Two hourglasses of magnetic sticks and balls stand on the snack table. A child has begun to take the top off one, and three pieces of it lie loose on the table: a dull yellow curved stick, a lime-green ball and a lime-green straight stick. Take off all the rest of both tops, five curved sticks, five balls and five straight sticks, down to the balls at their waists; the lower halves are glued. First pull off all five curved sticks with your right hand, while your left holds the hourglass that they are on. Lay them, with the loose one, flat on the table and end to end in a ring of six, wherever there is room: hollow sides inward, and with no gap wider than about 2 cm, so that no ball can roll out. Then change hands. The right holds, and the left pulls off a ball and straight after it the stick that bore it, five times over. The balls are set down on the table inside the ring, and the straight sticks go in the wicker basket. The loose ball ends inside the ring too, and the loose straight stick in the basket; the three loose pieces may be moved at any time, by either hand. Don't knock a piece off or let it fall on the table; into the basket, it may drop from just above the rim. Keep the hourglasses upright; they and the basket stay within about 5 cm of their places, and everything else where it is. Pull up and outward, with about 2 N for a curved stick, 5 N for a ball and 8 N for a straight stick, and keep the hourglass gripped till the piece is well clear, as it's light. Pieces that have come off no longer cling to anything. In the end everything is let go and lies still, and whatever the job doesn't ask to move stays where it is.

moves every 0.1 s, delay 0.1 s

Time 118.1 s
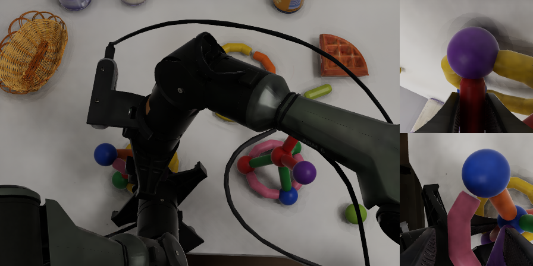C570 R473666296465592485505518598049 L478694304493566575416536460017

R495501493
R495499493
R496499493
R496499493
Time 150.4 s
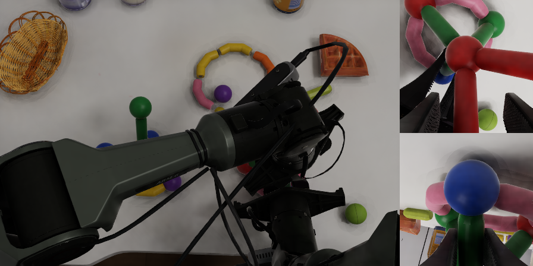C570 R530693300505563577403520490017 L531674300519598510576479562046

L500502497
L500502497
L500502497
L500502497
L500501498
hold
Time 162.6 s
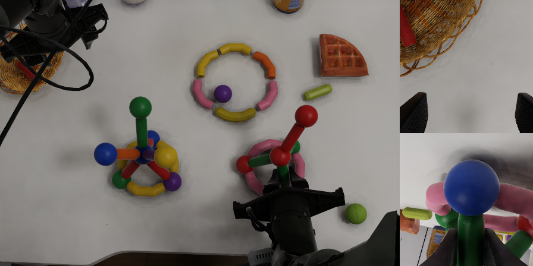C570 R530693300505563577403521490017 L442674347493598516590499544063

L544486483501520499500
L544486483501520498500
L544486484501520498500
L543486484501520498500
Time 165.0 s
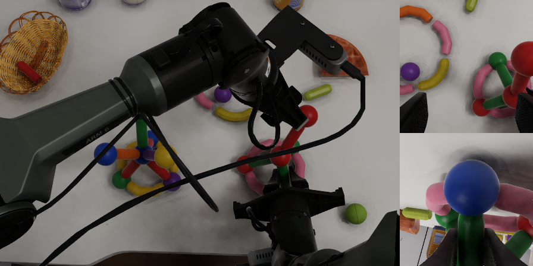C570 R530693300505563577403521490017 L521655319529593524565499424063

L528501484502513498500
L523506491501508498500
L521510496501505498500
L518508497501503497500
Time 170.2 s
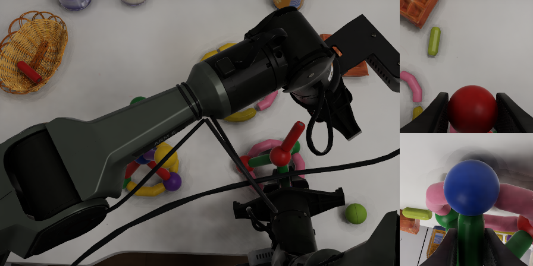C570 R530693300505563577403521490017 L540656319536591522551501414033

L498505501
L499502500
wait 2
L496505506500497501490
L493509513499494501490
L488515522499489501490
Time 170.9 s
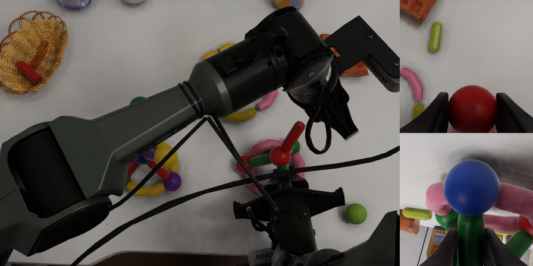C570 R530693300505563577403521490017 L539658319534591521552500415033

L484519529498486501490
L482521533499484501490
L483521535500483501490
L483521535501483500490
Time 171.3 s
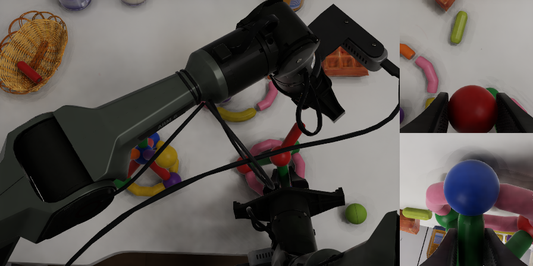C570 R530693300505563577403521490017 L534664328528593523564499423033

L483521534501483500490
L484520534501484499490
L484521534501484499490
L484521534501484499490
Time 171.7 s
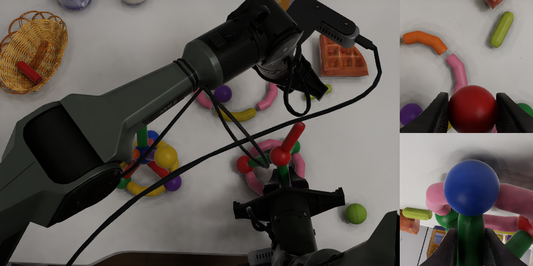C570 R530693300505563577403521490017 L528673337522594526577500436033

L484519535502484499490
L484517535502484498490
L484517535503484498490
L484518534503485498490
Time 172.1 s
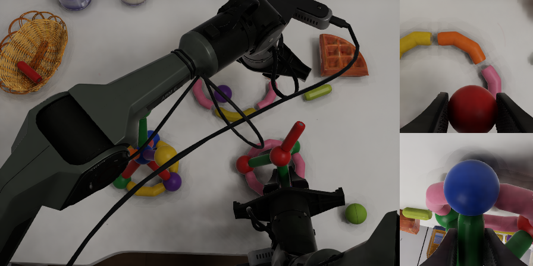C570 R530693300505563577403521490017 L522681347516594529587500451033

L484520533503486498490
L488522527503489498490
L492522521503491498490
L496518516503494498490
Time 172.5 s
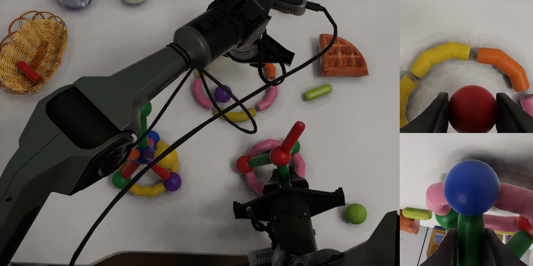C570 R530693300505563577403521490017 L516690356511594531593501464033

L500515511503497499490
L503513507
L503510505
L503508505
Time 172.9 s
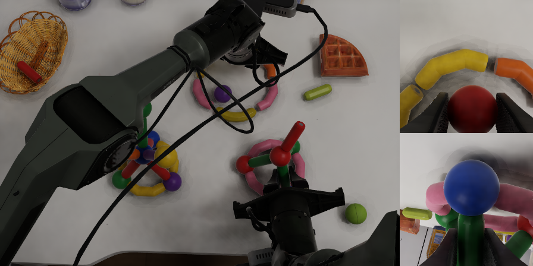C570 R530693300505563577403521490017 L514696359510594532595501468033

L503506504
L502506504
L502507503
L502507503
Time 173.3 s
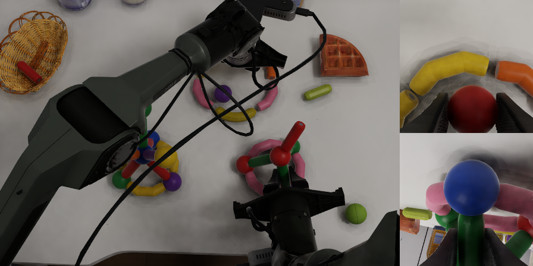C570 R530693300505563577403521490017 L515699359510594533595501468033

L501506503
L501503503
L502500503
L502499503
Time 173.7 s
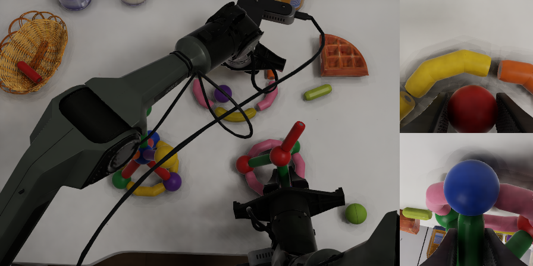C570 R530693300505563577403521490017 L515701359510594532595501468033

L502498503
L502498503
L501499502
hold
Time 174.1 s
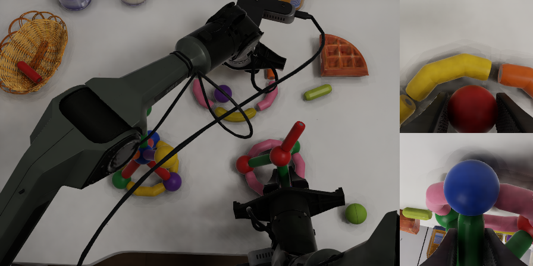C570 R530693300505563577403521490017 L515701360511594534595501468033

hold
hold
hold
L500500499500500500514
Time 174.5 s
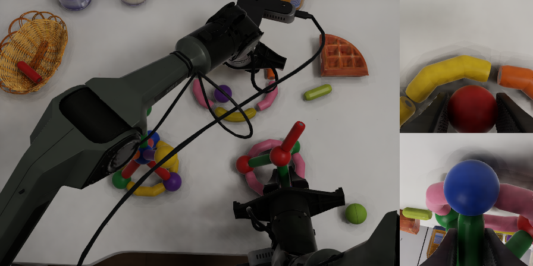C570 R530693300505563577403521490017 L515701360511593534595501468033

L500500500500500500507
hold
hold
hold
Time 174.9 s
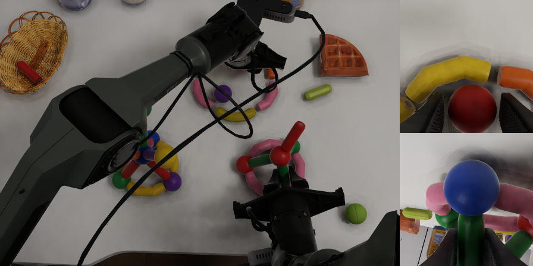C570 R530693300505563577403521490017 L515701360511593534595501468040

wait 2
L500492499
L500484499
L501473495
L503462491499501500500
L507457482499503499506
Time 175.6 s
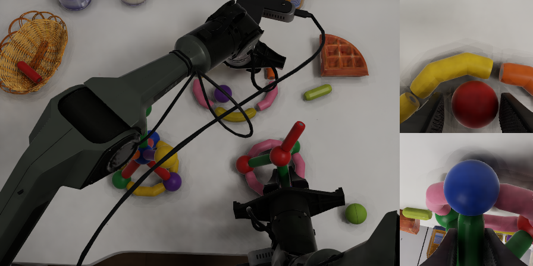C570 R530693300505563577403521490017 L514699359510594534595501469040

L510457474499505499506
L511462467498506499500
L510468464497506500500
L507471462497506500500
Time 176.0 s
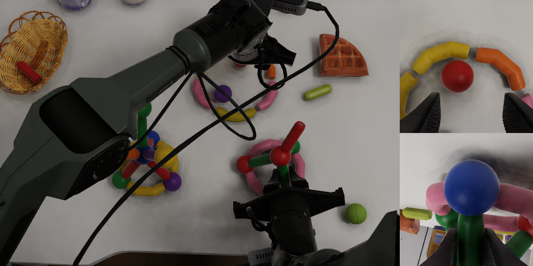C570 R530693300505563577403521490017 L517686353512593533594501465045

L505471462497506500500
L504470462498506500500
L504470463498506500500
L504470463499506499500
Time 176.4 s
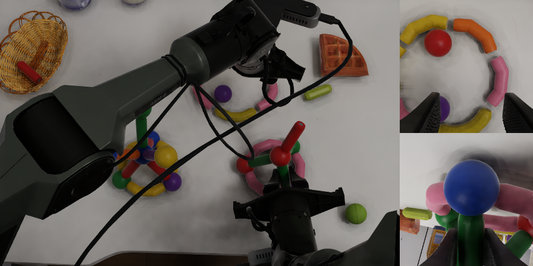C570 R530693300505563577403521490017 L518677342514594531591500459045

L504471462499506499500
L504471462499506499500
L506472461498506499500
L508474461498507500500
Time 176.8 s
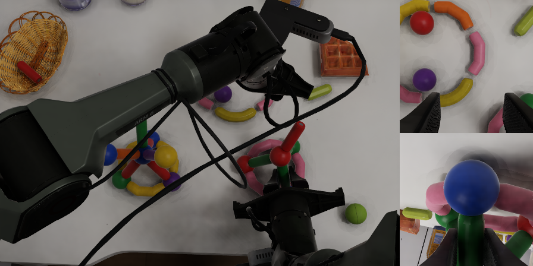C570 R530693300505563577403521490017 L520669332516594530588500453045

L510476460498507500500
L513482459498508501500
L516486459498508501500
L519496461498508502500
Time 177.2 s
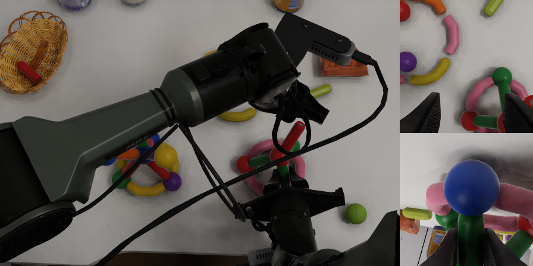C570 R530693300505563577403521490017 L524662320519594529584500446045

L521503465497507502500
L518512478498505501500
L514520489498503501500
L509521497
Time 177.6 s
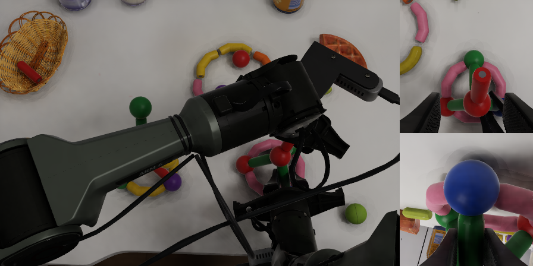C570 R530693300505563577403521490017 L530663311519595526580500440045

L507519500
L506516500
L505514501
L503513500
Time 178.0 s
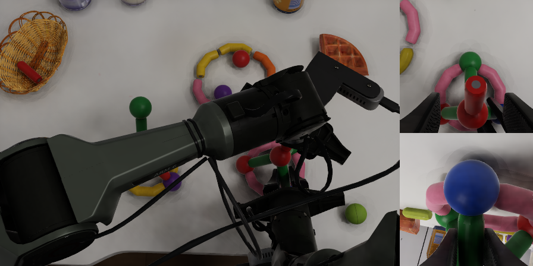C570 R530693300505563577403521490017 L532669311519595525579500439045

L502512500
L502511501
L502511502
L501511502
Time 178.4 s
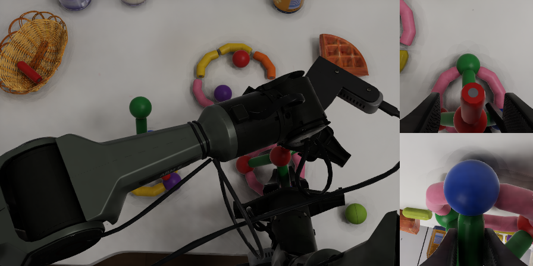C570 R530693300505563577403521490017 L532672311519595525579500439045

L501509502
L500506501
L500504500
L499503500
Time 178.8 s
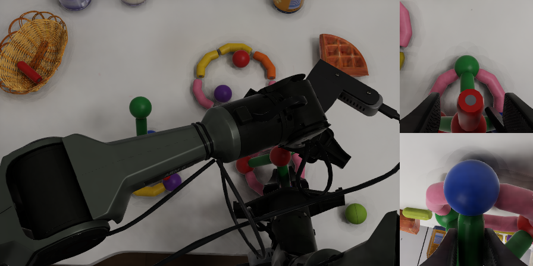C570 R530693300505563577403521490017 L533674311519595525579500438045

L499503500
L499503500
L500502500
hold
hold
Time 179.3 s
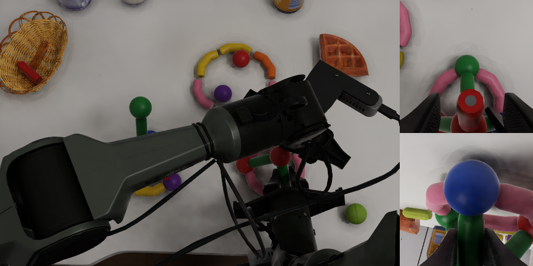C570 R530693300505563577403521490017 L533674311519595525579500438045

hold
hold
hold
L500499500500500500462
L500499500500500500462
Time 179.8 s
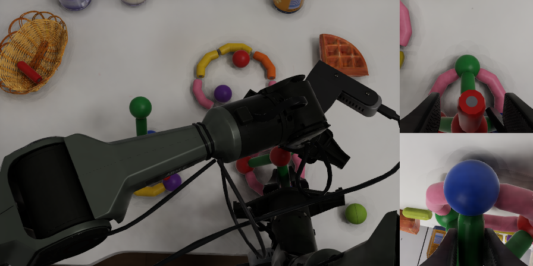C570 R530693300505563577403521490017 L533675311519595525579500439038

L500499500500500500476
L500499500500500500492
L500500500500500500492
L500500500500500500492
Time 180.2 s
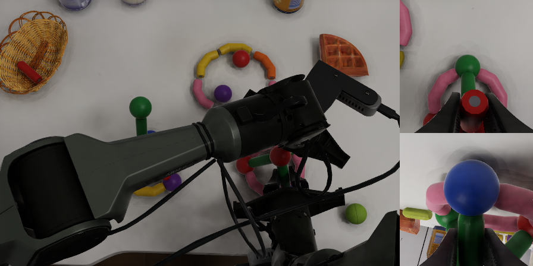C570 R530693300505563577403521490017 L533675311519595525579500439016

L501498501
L501496501
L502495502
L502494503
L504489505
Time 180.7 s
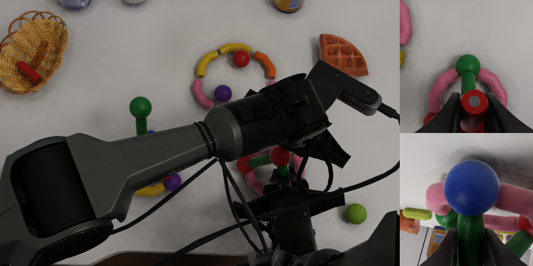C570 R530693300505563577403521490017 L533675311518595524579500439016

L506485507
L508474511
L510464514502501498490
L509465513503501496490
